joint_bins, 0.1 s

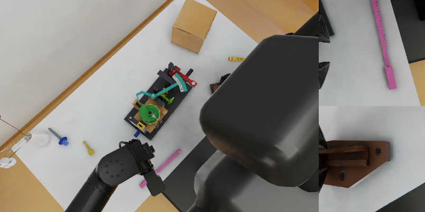R joints -35 -67 118 -90 138 14 11, 146 -297 34, 29 41 -87, -82 57 0, 26. L joints -40 60 -90 -124 -64 -29 -67, 175 172 147, 1 0 -100, 26 97 0, 31. Camera 140 119 1049, 14 -14 -98, -70 -71 0

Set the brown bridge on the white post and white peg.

120 121 128 107 131 110 130 18 124 132 130 133 129 121 136 82
